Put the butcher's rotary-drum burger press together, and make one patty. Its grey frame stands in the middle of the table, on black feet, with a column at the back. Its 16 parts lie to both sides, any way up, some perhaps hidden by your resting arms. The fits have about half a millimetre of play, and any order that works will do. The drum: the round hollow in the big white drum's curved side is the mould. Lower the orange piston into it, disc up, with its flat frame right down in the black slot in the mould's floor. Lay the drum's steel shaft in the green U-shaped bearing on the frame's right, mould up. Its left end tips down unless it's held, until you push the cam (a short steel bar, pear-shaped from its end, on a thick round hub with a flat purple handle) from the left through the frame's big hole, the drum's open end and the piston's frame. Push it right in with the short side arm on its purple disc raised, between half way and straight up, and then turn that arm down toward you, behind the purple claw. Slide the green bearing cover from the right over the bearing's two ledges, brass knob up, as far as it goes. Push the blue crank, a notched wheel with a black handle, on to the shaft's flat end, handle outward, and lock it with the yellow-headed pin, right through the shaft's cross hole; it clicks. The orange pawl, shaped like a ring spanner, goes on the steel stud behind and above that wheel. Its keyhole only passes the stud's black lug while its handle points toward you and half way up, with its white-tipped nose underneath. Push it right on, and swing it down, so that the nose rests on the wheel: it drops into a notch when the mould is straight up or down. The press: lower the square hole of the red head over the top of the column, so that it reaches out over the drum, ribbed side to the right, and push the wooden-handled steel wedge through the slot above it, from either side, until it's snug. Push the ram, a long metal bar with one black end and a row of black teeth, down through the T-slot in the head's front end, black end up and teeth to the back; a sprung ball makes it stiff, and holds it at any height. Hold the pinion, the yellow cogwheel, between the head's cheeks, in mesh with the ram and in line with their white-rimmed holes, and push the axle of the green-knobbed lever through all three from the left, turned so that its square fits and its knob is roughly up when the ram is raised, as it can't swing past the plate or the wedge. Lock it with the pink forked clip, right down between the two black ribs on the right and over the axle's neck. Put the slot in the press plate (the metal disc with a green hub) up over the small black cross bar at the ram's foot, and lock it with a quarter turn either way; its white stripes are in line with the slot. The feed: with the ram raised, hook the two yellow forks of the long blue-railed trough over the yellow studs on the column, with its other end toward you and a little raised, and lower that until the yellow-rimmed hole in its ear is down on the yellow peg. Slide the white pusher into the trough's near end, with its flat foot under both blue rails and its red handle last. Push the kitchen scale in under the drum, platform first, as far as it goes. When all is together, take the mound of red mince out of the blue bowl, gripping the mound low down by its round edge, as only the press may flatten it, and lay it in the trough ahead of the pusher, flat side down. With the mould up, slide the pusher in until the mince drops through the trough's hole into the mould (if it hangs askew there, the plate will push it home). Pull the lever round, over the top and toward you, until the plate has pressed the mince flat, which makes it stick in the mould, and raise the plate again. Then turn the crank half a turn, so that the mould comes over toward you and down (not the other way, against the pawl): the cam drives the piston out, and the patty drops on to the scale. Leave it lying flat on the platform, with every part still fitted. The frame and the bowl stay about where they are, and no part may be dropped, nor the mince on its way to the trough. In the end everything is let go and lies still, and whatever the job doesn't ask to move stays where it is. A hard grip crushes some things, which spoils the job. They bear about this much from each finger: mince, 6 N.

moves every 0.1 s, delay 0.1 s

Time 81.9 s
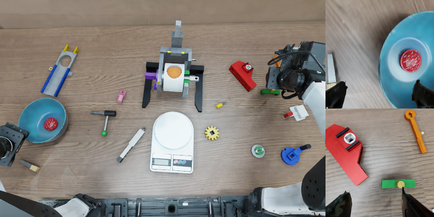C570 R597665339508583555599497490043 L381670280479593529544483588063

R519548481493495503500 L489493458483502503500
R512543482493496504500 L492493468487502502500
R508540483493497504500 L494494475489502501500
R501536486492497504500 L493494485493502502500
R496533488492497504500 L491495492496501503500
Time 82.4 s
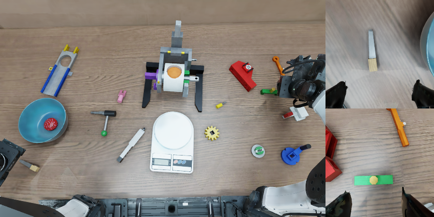C570 R607671336509583556599496490043 L382669268481597514545496589063

R493532490492497505500 L491495496498501503500
R493531490492498505500 L492495497
R493531490492498505500 L492495498
R494530490492498504500 L492496498
R495525491494499504500 L494497498
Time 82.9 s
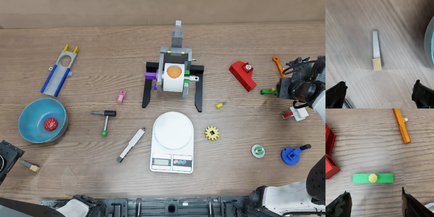C570 R606675335506585553600498492043 L380668267479597513545498589063

R497514494497499502500 L497500498
R498504498 L498501499
hold
hold
L501503500
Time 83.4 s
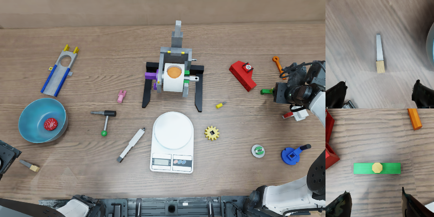C570 R605678334504586550600499492043 L379667267477597513546499589063

L501503500
L501503500
L501502500
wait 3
R500507503
R500513506499500500500
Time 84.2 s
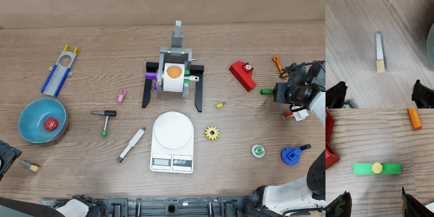C570 R605678334505586551600499492043 L380667267478597512546499589063

R499520508
R500521508
R500513508
R500508508
R500506509
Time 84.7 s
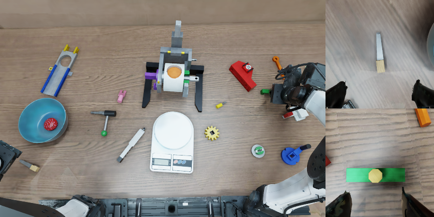C570 R606686336504587549600500493043 L380667267478597512546499589063

R500506510
R500506510
R501502509
R502500510
R503500511
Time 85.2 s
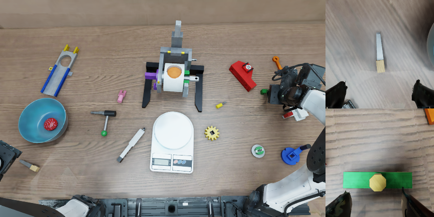C570 R605690337503587548600500494043 L380667267478597512546499589063

R503501513502502499500
R503499512502502499500
R502495511502502499500
R503493510503502499500
R503492510503502499500
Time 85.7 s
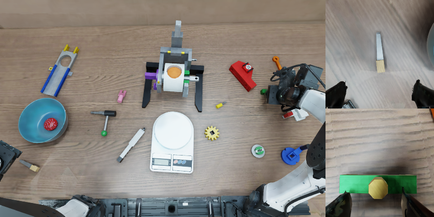C570 R605692338503587549600500494043 L380667267478597512546499589063

R503493509502502499500
R502494508
R502494508
R502495506
R502498502
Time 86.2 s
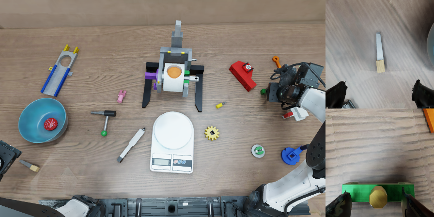C570 R605690340503586551600500493043 L380667267478597512546499589063

hold
hold
hold
hold
hold
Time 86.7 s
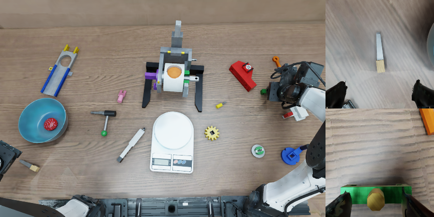C570 R606690340504586550600500492043 L380667267478597512546499589063

hold
R500500500500500500460
R500500500500500500460
R500500500500500500481
R500500500500500500488
R500500500500500500488
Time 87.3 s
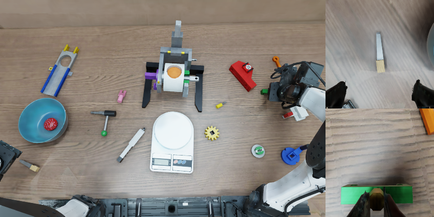C570 R606690340504587550600500492013 L380667267478597512546499589063

R500500500500500500488
R500489502501500499490
R501478503
R501468502
R501459503503500499490
R502461505506500498490
R503465509508500497490
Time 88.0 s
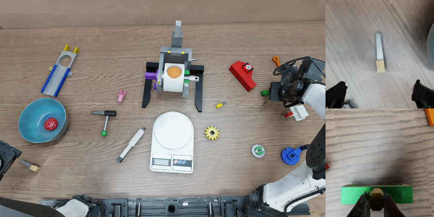C570 R605685339503589546600501492013 L380667267478597512546499589063

R502474507507500498490
R502480505505500498490
R502481504505500498490
R502480504505500498490
R501482504505500499490
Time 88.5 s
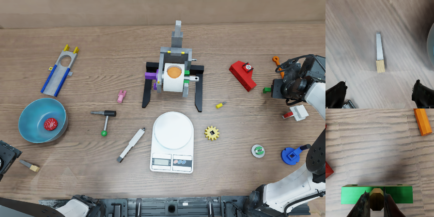C570 R605682340504587548600500492013 L380667267478597512546499589063

R501488503503500499490
R500495501
hold
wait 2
R499488500501494499490
R498475501501489497490
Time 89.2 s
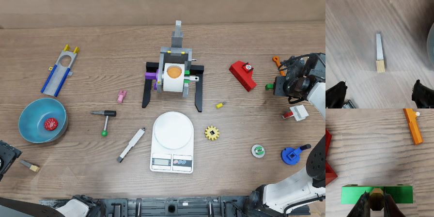C570 R605680340504587549600500492013 L380667267478597512546499589063

R494457501502482496490
R489445502503477496490
R476441499503470496490
R466441497503466497490
R454448495502461498490
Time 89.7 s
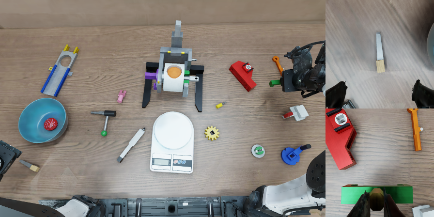C570 R600660336494589545599498517013 L380667267478597512546499589063

R443453497503457499490
R435463499503455500490
R432470500504454501490
R430479501504454502490
R429487502503455503490
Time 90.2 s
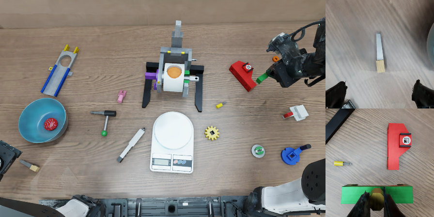C570 R575641333472589536576497565013 L380667267478597512546499589063

R428499505501456504490
R427510507500457504490
R428520508498461505490
R430524509497464505490
R439528511497471505490
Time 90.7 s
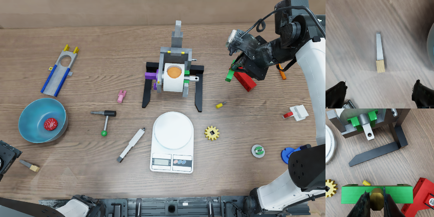C570 R546639335456588519533497594013 L380667267478597512546499589063

R447532513497476505490
R460534513497483504490
R468535514497487504490
R477534513497491503490
R482532510497493503490
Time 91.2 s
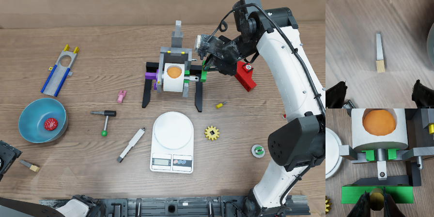C570 R530648340451587508512497599013 L380667267478597512546499589063

R486530507497495502490
R489530505496496502490
R491533501495497502490
R493537499493497502490
R494540495492497502490
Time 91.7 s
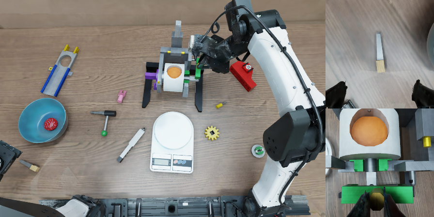C570 R528651343450586511511493599013 L380667267478597512546499589063

R493540495492497502490
R493539494492497501490
R493537494492497501490
R494534494492498501490
R496532494492498501490
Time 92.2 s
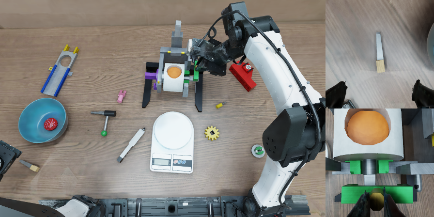C570 R527655343450586511510493599013 L380667267478597512546499589063

R496530494492498501490
R496529494492498501490
R496529494492498501490
R496529494492498501490
R497524494493498501490
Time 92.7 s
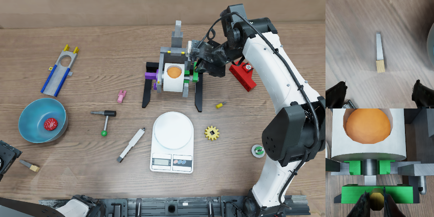C570 R527659343450586508510496599013 L380667267478597512546499589063

R497513496496498501490
R498502499
R499498500
hold
hold
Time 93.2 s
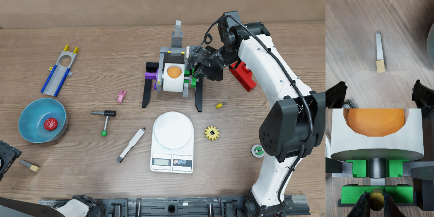C570 R526662342449586504508500600013 L380667267478597512546499589063

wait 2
R499499501
R498499501
R497499501
R496499501
R496499501
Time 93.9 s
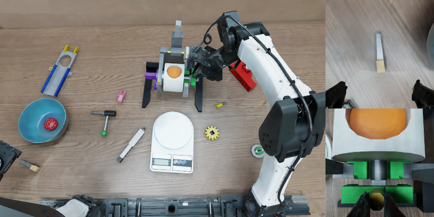C570 R525662341449586504507500600013 L380667267478597512546499589063

R497498502
R498498503
R499498503
R499498503
R498498503
R498498503
R498498504
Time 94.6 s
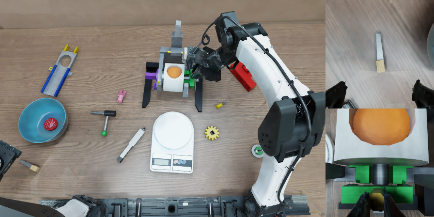C570 R524663341449586503506500600013 L380667267478597512546499589063

R499498504
R499497504
R498498504
R497498504
R497498504
R497498504
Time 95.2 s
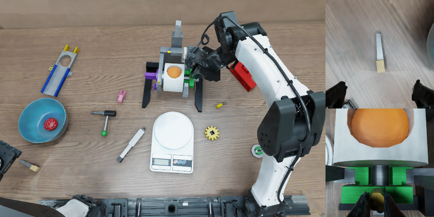C570 R524663342449586503508501600013 L380667267478597512546499589063

R497498503
R497498502
R497498501
R497498501
R497499501
R498499501
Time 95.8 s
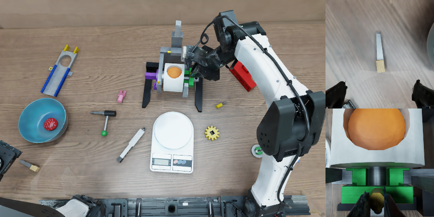C570 R523662342449586504507500600013 L380667267478597512546499589063

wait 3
R498500501
R496500501
R494500501
R492500501
R491500501499499500490
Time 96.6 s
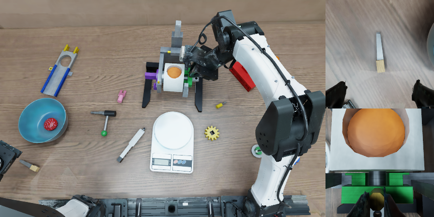C570 R522662342449586504508500600013 L380667267478597512546499589063

R492500501
R495500501
hold
hold
hold
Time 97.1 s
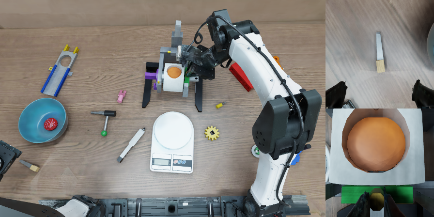C570 R520662342449586503507501600013 L380667267478597512546499589063

R499500500500500500525
R499500500501500500525
R500500500500500500518
R502501499
R503501498
R502501499
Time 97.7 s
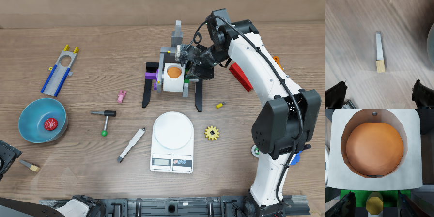C570 R519662343449586503507500600036 L380667267478597512546499589063

R508494499
R514486500500500500500
R515482502501500500500
R516482503502501500500
R515486503501502499500
R514489502501503499500
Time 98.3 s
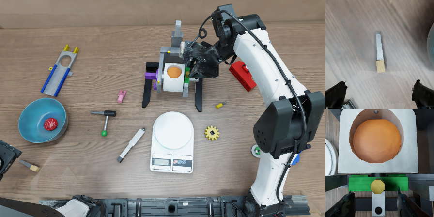C570 R523657342449586501509504600036 L380667267478597512546499589063

R517490502500506498540
R522492501498509497540
R532491501497516496532
R540490501496522494515
R551491496494530492507
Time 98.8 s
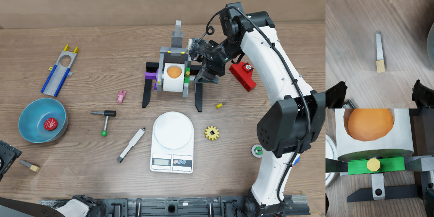C570 R532657343452588503525510596089 L380667267478597512546499589063

R558491491492535491500
R562493487492538490500
R564495486493540490500
R563499482492542490500
R562501480492543491500
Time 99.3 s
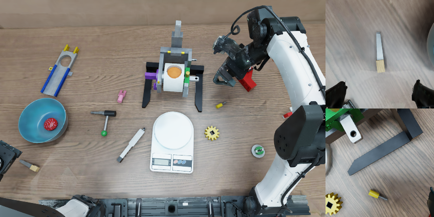C570 R552658340463592511564517575090 L380667267478597512546499589063

R560503477493543491500
R558505474493543491500
R556506470494543491500
R555506468494543491500
R553507465495544491500
